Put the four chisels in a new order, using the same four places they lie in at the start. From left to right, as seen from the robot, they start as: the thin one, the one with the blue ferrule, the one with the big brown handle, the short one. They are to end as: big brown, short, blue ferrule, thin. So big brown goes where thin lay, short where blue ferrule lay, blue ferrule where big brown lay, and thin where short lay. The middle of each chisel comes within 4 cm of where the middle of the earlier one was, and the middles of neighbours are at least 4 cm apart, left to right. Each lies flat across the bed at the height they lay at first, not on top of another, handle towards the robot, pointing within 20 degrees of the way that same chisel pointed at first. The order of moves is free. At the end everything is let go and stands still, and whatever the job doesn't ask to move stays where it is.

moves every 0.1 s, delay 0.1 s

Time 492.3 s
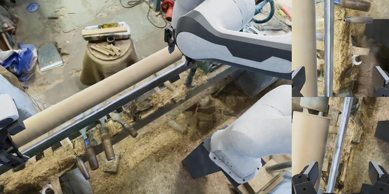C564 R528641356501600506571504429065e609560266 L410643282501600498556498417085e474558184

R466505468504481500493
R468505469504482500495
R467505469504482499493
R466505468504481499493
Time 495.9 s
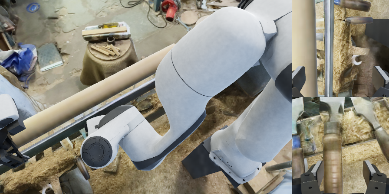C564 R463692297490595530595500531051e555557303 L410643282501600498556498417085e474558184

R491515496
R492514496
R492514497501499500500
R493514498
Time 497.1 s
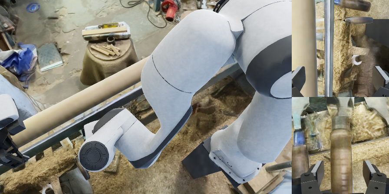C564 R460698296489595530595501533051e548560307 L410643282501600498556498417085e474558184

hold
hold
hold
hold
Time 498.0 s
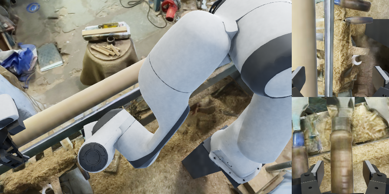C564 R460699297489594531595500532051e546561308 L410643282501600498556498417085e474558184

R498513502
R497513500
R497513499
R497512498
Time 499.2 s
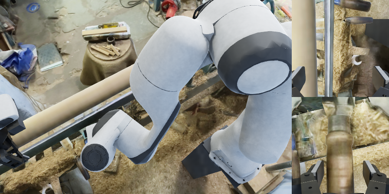C564 R459707298490594532595499532051e541565311 L410643282501600498556498417085e474558184

R497503497
R498501497
R498500497
R499500497
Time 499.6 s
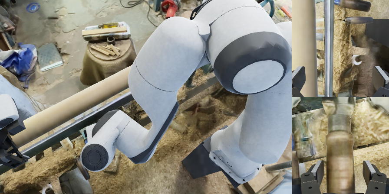C564 R459708299490594532595499532051e540566312 L410643282501600498556498417085e474558184

R499500497
R500501498499500500460
R501501499499500500460
R501501500500500500460
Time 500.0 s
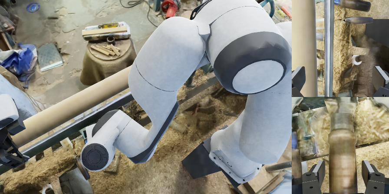C564 R459708298489594531595500532039e540566312 L410643282501600498556498417085e474558184

R501500500500500500461
R501501501500500499466
R501501501500500499466
R501500501500500499466
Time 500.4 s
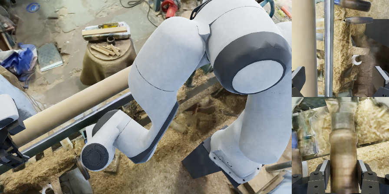C564 R458708298489595531595500532035e540566312 L410643282501600498556498417085e474558184

R501500501
R501500501
R501500501
R501500500
R501500500
R501500501
R501500501
R501500500
R501498500
R501496500
R502493499500497500490
R503489498500495500490
R504490496500492500490
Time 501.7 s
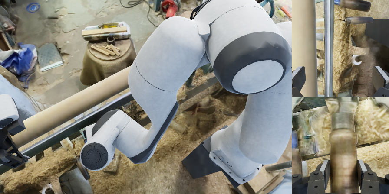C564 R458708298490595530594500533035e540566312 L410643282501600498556498417085e474558184

R505490494500489501490
R505493494500489501490
R505496494500491502490
R504497495500493502490
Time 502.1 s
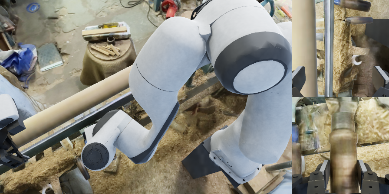C564 R459708297489595530591498541035e540566312 L410643282501600498556498417085e474558184

R504499496500495503490
R504498496500496503490
R503498496499497503490
R503498496499497502490
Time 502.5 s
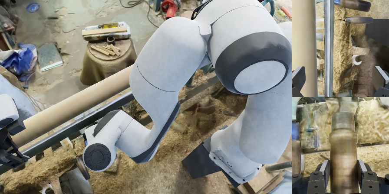C564 R459708297488595530590498543035e540566311 L410643282501600498556498417085e474558184

R503498496499498502490
R503498496499498502490
R503498497
R503498498
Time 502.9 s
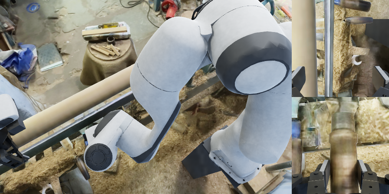C564 R459708296487595529590499545035e540566311 L410643282501600498556498417085e474558184

R503499500
R502499500
R502499501
R501499501
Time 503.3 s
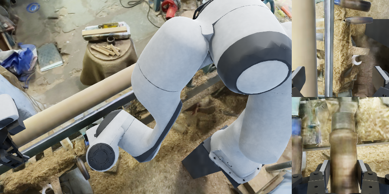C564 R460708296486595528589500546035e541565311 L410643282501600498556498417085e474558184

hold
hold
hold
hold
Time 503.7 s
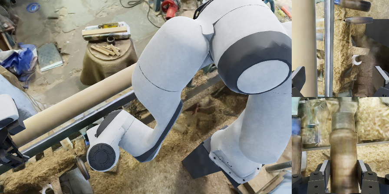C564 R460708296486595528589500545035e541565311 L410643282501600498556498417085e474558184

R500499501501500500515
R500499501501500500515
R500499501501500500515
R499498501501500500509
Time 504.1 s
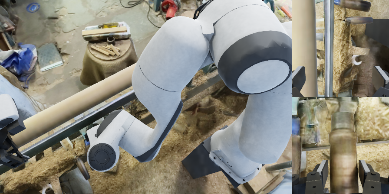C564 R460708295486595528589500545049e541565311 L410643282501600498556498417085e474558184

R498498501
R498498501
R499499501
hold
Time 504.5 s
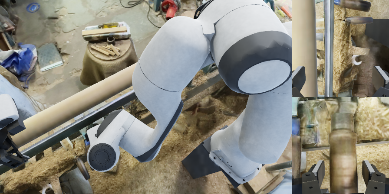C564 R460708296486595529589500545049e541565311 L410643282501600498556498417085e474558184

hold
hold
hold
R499495499 L503501500500503500495
R499490498 L506503501500506500495
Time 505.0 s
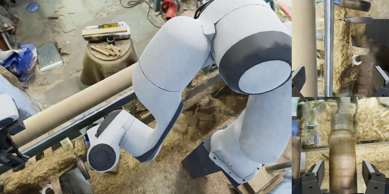C564 R460708296486595529589499545049e542565311 L410643282501600498556498417084e474558184

R503478499500500500505 L514506502500513500492
R507468501500500500505 L521509503500519500495
R517461507500500499509 L525512502500523500492
R526457513500500499506 L527513501501524500495
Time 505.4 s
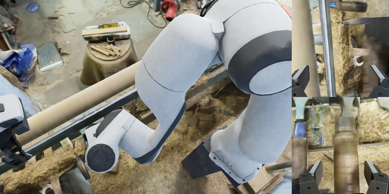C564 R460702295485594529590501545055e545562309 L414644283501600497546497411074e473558183

R527463515 L523512499501520500500
R531465518500499500506 L521511499502519501495
R533467519499499501506 L520511499502520501495
R532469519 L520511500502520501500
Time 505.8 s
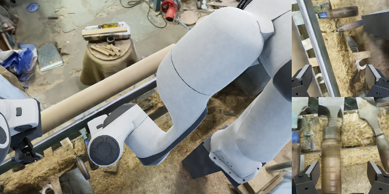C564 R466692299487594531590498544064e558555302 L420647284502600496527496404067e471559181

R533466521500499502505 L521511500502520501495
R532464522500499502505 L521512500502520501495
R530464521500499503500 L520511500502520501500
R529463522499499504500 L521512500502520501496
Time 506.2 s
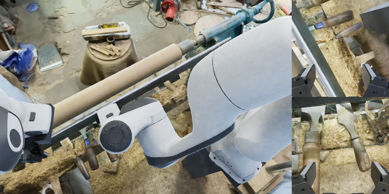C564 R475684305489595531590497543071e572552290 L426649285501600497508496400060e469559178

R529462522498498503500 L521512500502521501500
R527464520497498503500 L520511500502520501500
R528463520496498502500 L520511500502520501495
R528463519495499501500 L521511500502520500495
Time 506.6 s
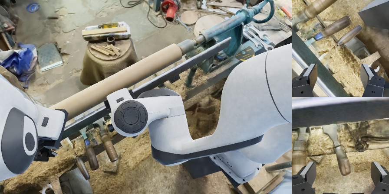C564 R483674313488594531590498543071e588551282 L432651285501600497489497401055e467560176

R526465517495499500500 L520511500502520500500
R526465517494498500500 L521513501502520500500
R525465517493498500500 L521514501502521500500
R524467515492498500500 L521514501502520500500
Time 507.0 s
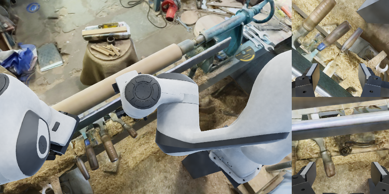C564 R491664321490595529591497542071e601553279 L438654286501600497471497404051e464560175

R524466515492498500500 L523518503502521500500
R524466514491498500500 L525522505502522500500
R519472509492498501500 L522522504502519500500
R513476505492497501500 L525527506501521500500
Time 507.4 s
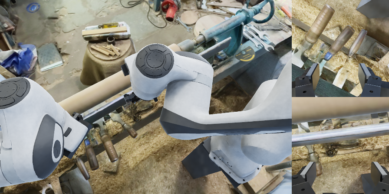C564 R499655328493596525591496542071e611556277 L444657288500600499452499412051e461560175

R508479502493497501500 L528532508501524500500
R503486498494497501500 L531537510500527500500
R498490495494497502500 L534540511500528499500
R495494493494497502500 L532543511499527499500
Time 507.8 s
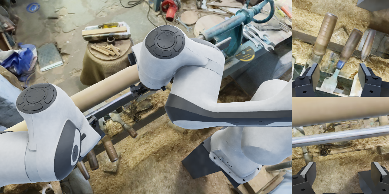C564 R504650332493597524591496542071e616559276 L452665290499600500433500426051e457558179

R494496492494497502500 L530546510499526499500
R494496492495497502500 L521536507499518499500
R494496492495497502500 L514539504499513499500
R495496494496498501500 L508543502499510499500
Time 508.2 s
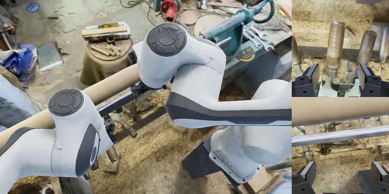C564 R503650331492597522590497543071e617559276 L460675293499600500418499443051e454554190

R496497496497499501500 L506545501500509499500
R498498498 L505547499499508499500
L504544498499506499500
L503539498499505499500
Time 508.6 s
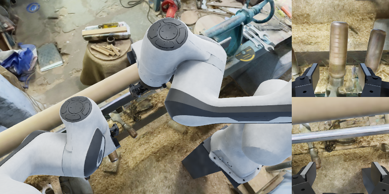C564 R502649330491598519590500544071e617559277 L461687294499600501414500449051e455551202

L502533499499504499500
L502527499500504499500
L501521499500503499500
L501518499
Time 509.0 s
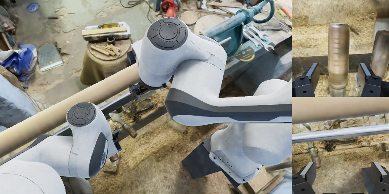C564 R502649330491598519590500544071e617559277 L461695293500600500412500452051e455550213

L501515499
L501514499500502500500
L501514499
L501515499
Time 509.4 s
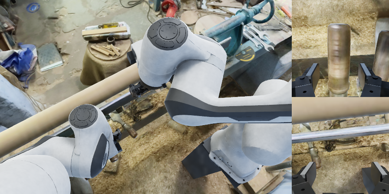C564 R502649330491598519590500544071e617559277 L461699294500600500412500452051e456550218

L501513499500503500500
L501510498
L501507499
L501504499
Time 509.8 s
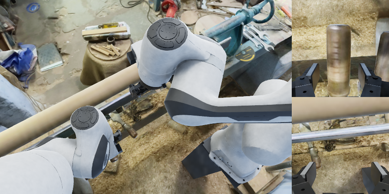C564 R502649330491598518590500544071e617559277 L461701293500600500412500453051e456550221

L501503500
L501503500
L501503499
L500503499
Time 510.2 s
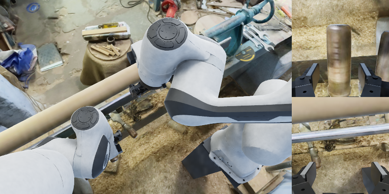C564 R502649330491598518590500544071e617559277 L462701293500600500411500454051e456551222

L500502499
hold
hold
hold
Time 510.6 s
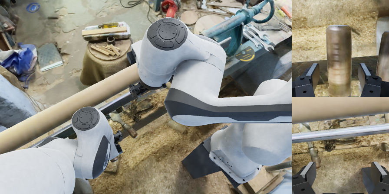C564 R502649330491598518590500544071e617559277 L462702293500600500411500455051e456551223

hold
L500503498500501500500
L501507497500503500500
L501507497
L501509497
L501511497500502500500
L500512499
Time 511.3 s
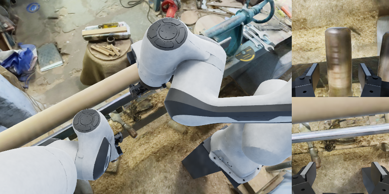C564 R502649330491598518590500544071e617559277 L462704293500600500410500457051e456551225

L500513499
L499514500
L499514501
L499514502
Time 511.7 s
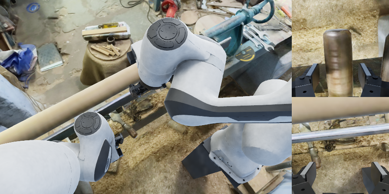C564 R502649330491598518590500544071e617559277 L462707292500600501409500458051e457552229

L498514503
L498514504
L498513505
L497511506
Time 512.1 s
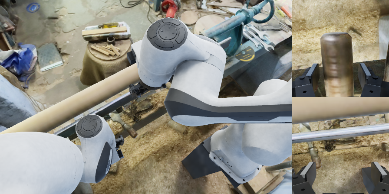C564 R502649330491598519590500544071e617559277 L462711292500600501409500458051e457553234

L497510507
L497510507
L496510507
L496507507
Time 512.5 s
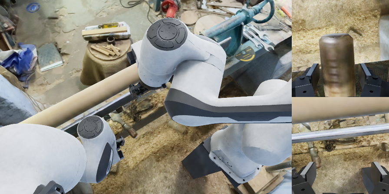C564 R502649330491598519590500544071e617559277 L462713292500600501409500459051e457554238

L496505506
L496503506
L496502506
L496501506
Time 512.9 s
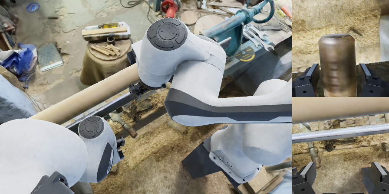C564 R502649330491598519590500544071e617559277 L463715292500600500409500459051e457555241

L496501506
L496501505499499500460
L497501503499499500460
L498501501499499500460
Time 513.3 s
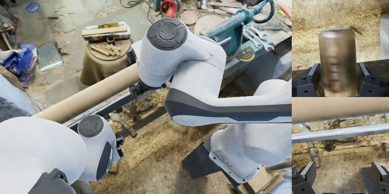C564 R502649330491598519590500544071e617559277 L462715294500600501409500458039e457555241

L499500499499500500461
L500500499499500500468
L501498500500500500479
L501497500500500500487
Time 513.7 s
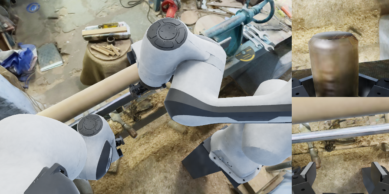C564 R502649330491598519590500544071e617559277 L461716293500600500409500458004e457555242

L501497501
L501497501
L501497500
L501497500
L501497500
L501497500
L501498500
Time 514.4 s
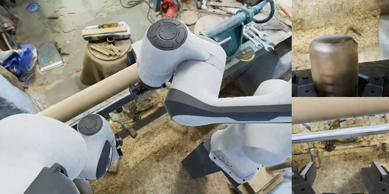C564 R502649330491598519590500544071e617559277 L461716293500600499409500458000e457555242

L501498500
hold
hold
hold
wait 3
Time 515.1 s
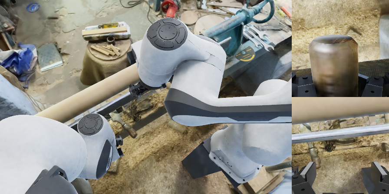C564 R502649330491598519590500544071e617559277 L462715294500600500409500458000e457555240

hold
R498502498 L499495498
R496502497 L499491498
R491505492 L498479498499500502500
R486507489501501500500 L498468498498500503500
R482509485501501500494 L490461495499500503500
R479509483501501500494 L481457494499499503500
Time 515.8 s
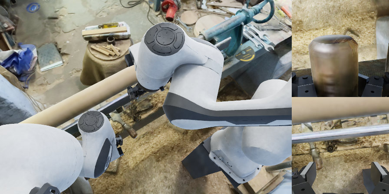C564 R500650328491597520590500544070e615558277 L461711293498600497409497458000e456553235

R480509483500501500493 L470462490
R480508484 L461469485
R483507486 L461478483501499500500
R483506487499501501500 L459485480
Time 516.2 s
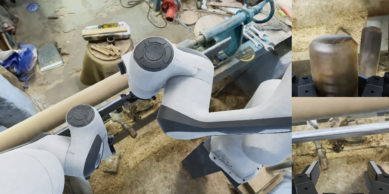C564 R495653324490597522590499544062e610556278 L451699291495600496411494455000e454550218

R484506486 L459489479
R484506486 L460490479
R485506485500501500500 L460492478502502498500
R484507485 L460494477502503498500
